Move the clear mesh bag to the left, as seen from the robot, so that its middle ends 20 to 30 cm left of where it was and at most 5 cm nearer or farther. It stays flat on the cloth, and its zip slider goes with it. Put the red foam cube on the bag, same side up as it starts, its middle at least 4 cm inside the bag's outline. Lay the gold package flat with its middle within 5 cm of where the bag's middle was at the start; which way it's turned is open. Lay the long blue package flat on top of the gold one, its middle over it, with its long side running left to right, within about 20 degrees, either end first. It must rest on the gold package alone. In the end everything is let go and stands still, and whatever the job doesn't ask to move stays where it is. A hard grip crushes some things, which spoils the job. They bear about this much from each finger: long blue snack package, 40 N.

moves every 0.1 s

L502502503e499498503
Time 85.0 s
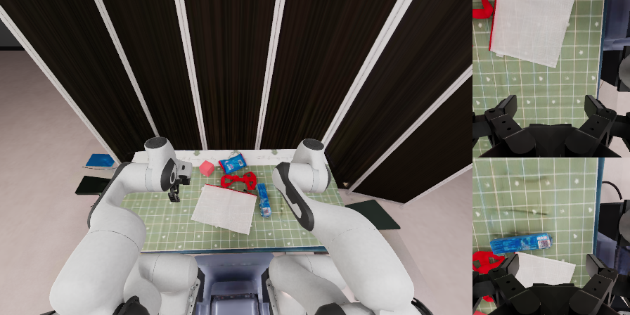C551 R565696355498600497499497400085e564609239 L439695355501600499501499400085e439609238

L508509510e497494513
L517519520500499501500e495487528
L529534530e494480548
L543551538498498502500e494475569
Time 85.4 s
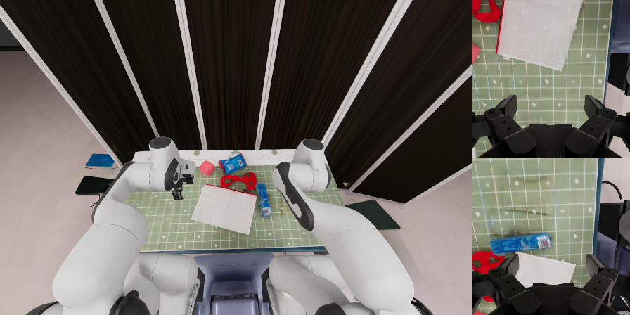C551 R565696355498600497499497400085e564609239 L443697361501600503502502400085e438607243

L554567541497498502500e499473588
L564580540496499502500e506476602
L570588535496499502500e515483610
L574592527497499502500e525493612
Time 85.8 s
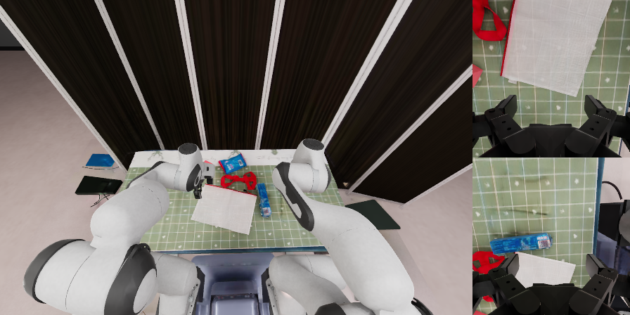C551 R565696355498600497499497400085e564609239 L461718371501600503503503400085e438602266

L574593518497499502500e533502608
L571591508497499502500e539511600
L564585500497499501500e541518588
L554575495e539522573
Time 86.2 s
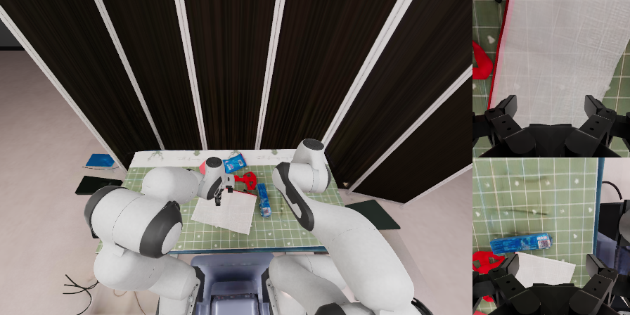C551 R565696355498600497499497400085e564609239 L483743372500600501504501400085e447603291

L542561494e534521557
L527543496e526517539
L513525501e515511523
L504512505
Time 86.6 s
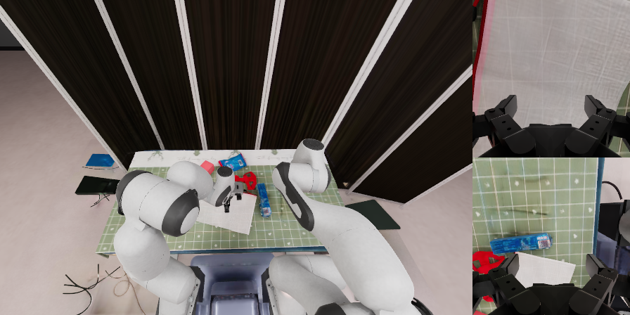C551 R565696355498600497499497400085e564609239 L492756369501600499503499400085e454607303

L499505506
L499503506
L499504504
L499504502
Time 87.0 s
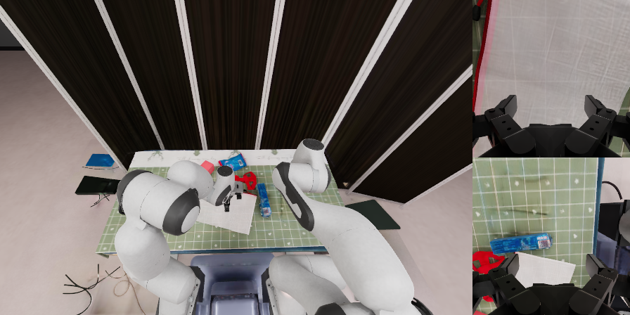C551 R565696355498600497499497400085e564609239 L492756370500600500504500400085e454608304

L499505502
L500505501
L501504501
L501503501
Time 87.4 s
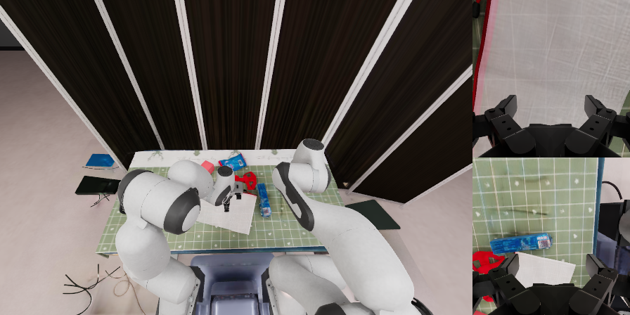C551 R565696355498600497499497400085e564609239 L491757371500600500504500400085e454608305

L502502501
hold
hold
hold
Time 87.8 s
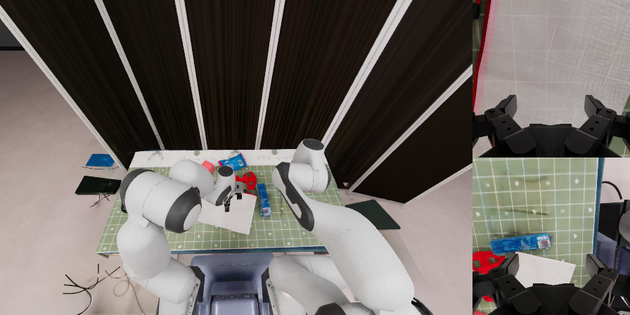C551 R565696355498600497499497400085e564609239 L492757371500600500504500400085e455609306

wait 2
L499508499
L500517499
L500525499
L500531499
L500528499
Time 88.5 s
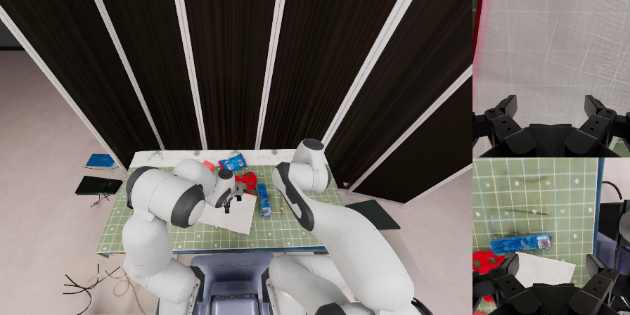C551 R565696355498600497499497400085e564609239 L492763371500600500504500400085e457611310

L500523500
L501518502
L501514502
L501513502
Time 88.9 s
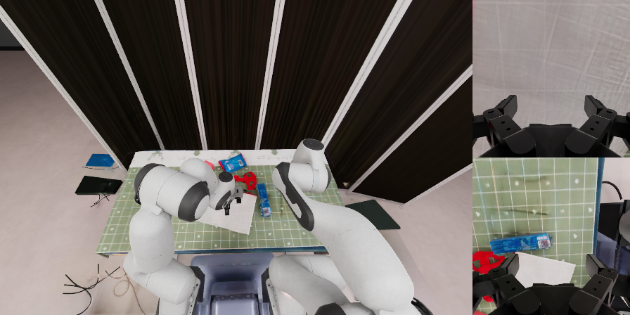C551 R565696355498600497499497400085e564609239 L492768371500600500504500400085e459614314

L501515501
L500515501
L498515501
L491515500
L483515499
L468514497
L454514495
L439514493
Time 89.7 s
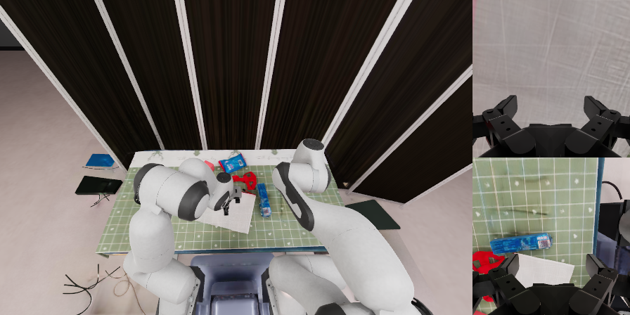C551 R565696355498600497499497400085e564609239 L489769372501600502505502400085e458614314

L442514490
L440512485497500501500
L443509481497501501500
L444506481
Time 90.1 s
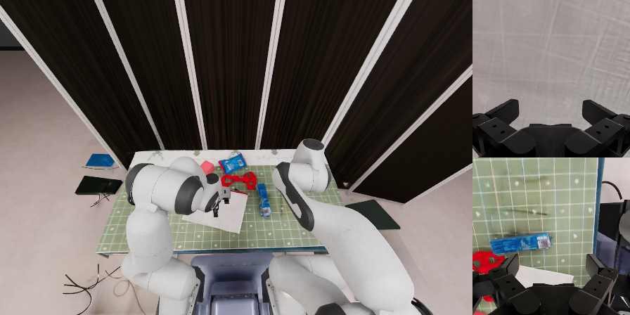C551 R565696355498600497499497400085e564609239 L473771371500600501506501400085e453614316

L456504483
L455501483
L454499483
L448498483
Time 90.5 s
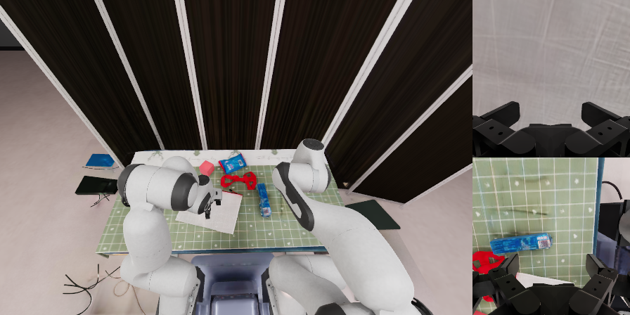C551 R565696355498600497499497400085e564609239 L462772370500600501506501400085e449613317

L455498483
L453498482
L451498481
L447498480
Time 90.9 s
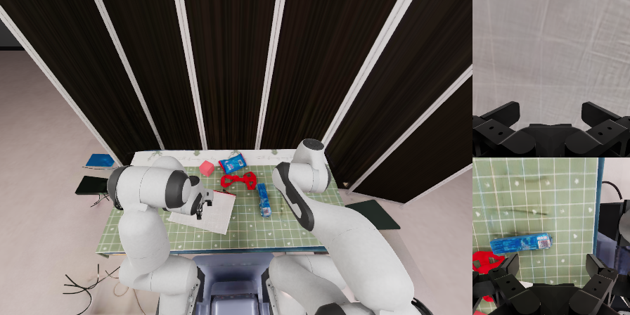C551 R565696355498600497499497400085e564609239 L450772368500600501506501400085e443612317

L456498481
L455498481
L454498480
L450498480
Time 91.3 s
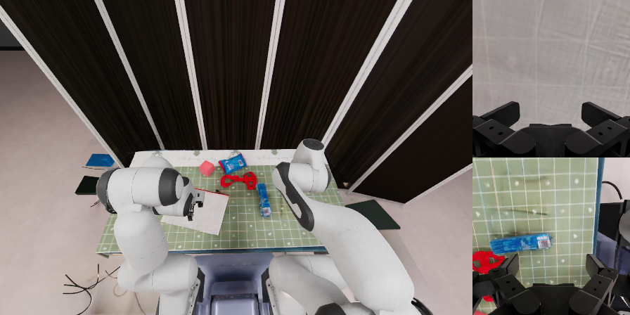C551 R565696355498600497499497400085e564609239 L438772367499600501506501400085e438612316

L459498481
L457498481
L456498481
L451498480
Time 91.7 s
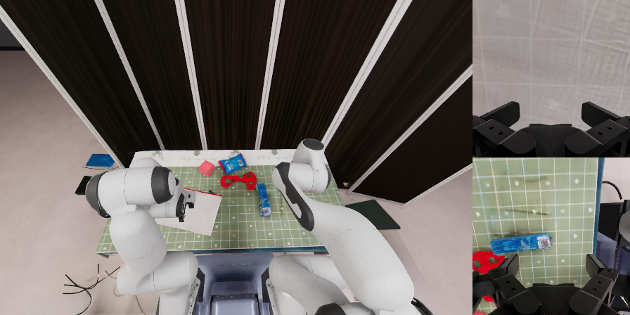C551 R565696355498600497499497400085e564609239 L426772365499600501506501400085e432612315

L461498481
L470498483
L480499484
L488499486
